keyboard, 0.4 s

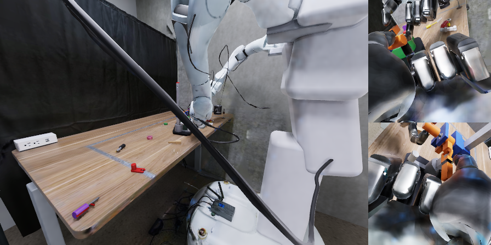R 34 154 887, -66 6 -75, -3 -100 -6, 30, tips -23 -141 244, -22 -181 244, -5 -143 145, 21 -138 143, 37 -147 131. L 43 156 808, -4 -39 92, 35 86 38, 12, tips -39 156 227, -40 180 226, -20 155 132, 0 156 130, 15 166 116. Camera 294, 0 26 97, 100 0 0

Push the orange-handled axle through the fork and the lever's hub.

R> z2 L> a3 w2 x12
